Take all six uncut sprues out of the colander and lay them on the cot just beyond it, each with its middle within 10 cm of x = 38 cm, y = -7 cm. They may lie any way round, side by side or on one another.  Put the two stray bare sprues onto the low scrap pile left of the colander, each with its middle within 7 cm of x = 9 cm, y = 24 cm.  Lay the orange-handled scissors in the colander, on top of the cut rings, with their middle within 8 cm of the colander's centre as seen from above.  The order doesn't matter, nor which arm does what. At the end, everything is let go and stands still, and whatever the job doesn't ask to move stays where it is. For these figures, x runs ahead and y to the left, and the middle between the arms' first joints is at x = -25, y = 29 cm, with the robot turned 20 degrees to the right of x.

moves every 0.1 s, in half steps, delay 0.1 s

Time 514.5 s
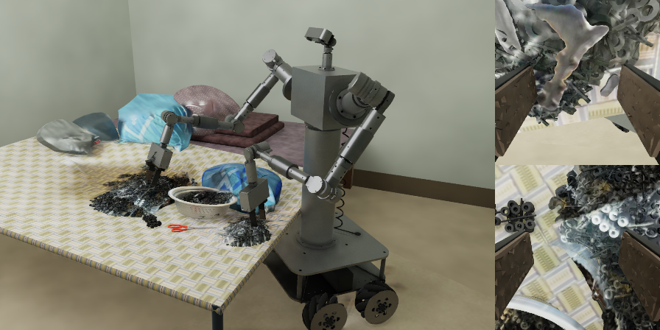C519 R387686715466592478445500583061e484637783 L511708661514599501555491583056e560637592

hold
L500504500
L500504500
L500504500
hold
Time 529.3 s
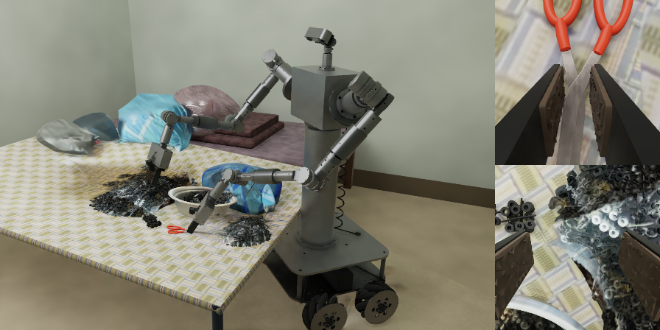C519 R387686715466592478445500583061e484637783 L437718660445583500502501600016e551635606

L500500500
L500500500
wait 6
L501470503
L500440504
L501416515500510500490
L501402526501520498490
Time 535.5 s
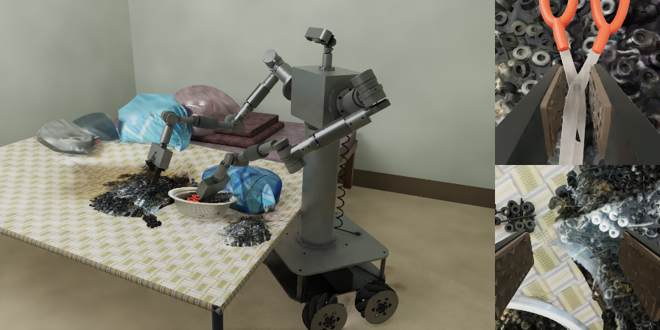C519 R387686715466592478445500583061e484637783 L445713720458584534565501576016e531615629

L500506500
hold
L500502500
L500504500
L500506500
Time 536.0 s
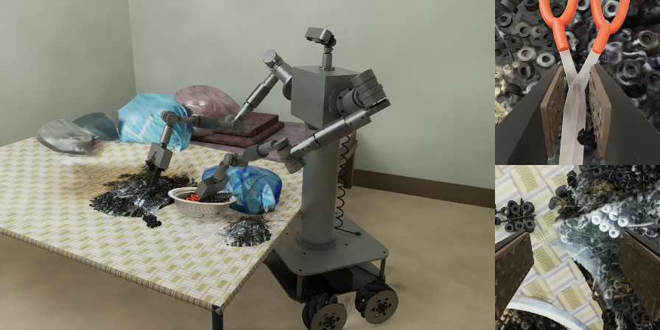C519 R387686715466592478445500583061e484637783 L444714720457583534565502576016e531615629

L501504498
L500500500
hold
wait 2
L501500498500500500525
L500500500500500500525
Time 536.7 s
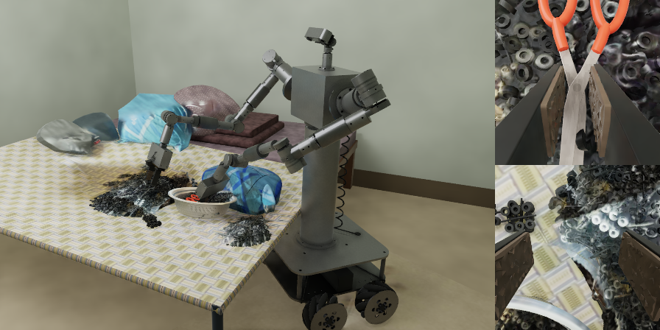C519 R387686715466592478445500583061e484637783 L444714720457583535565501576021e532615629

L500500500500500500513
hold
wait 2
L505476493
L509450486
L522436459501500498500
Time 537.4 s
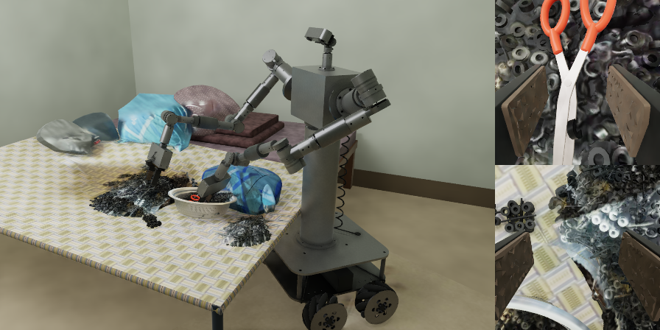C519 R387686715466592478445500583061e484637783 L447709719458584535565501576040e531614622

L536430434
L541434421501500496500
L547436422
L548436420503500497500
L547438422503502497500
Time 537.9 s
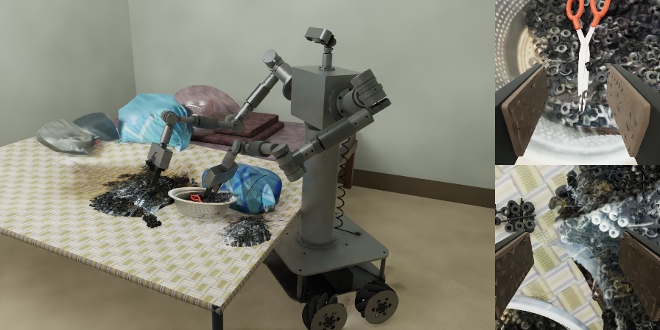C519 R387686715466592478445500583061e484637783 L459690701461584537566498575040e530610594

L545438421501500496500
L549438422501500496500
L543444431501500496500
L535452441501500496500
L517476466
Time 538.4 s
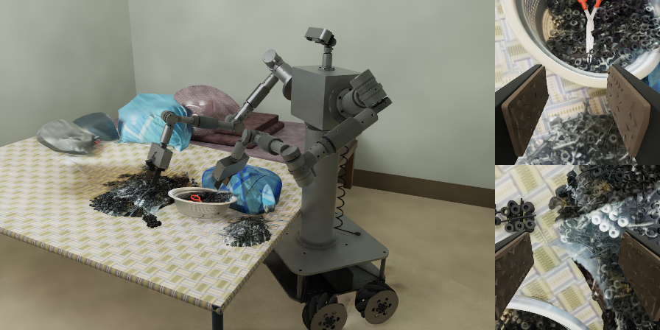C519 R387686715466592478445500583061e484637783 L470676684464585539566495575040e535605573

L504496491
hold
hold
hold
hold
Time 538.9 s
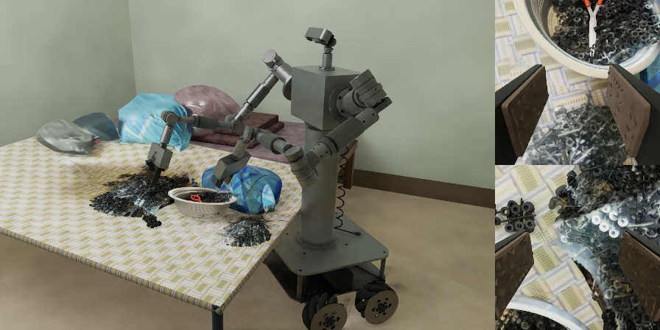C519 R387686715466592478445500583061e484637783 L471673681464585538566494575040e537604569

hold
hold
hold
hold
hold
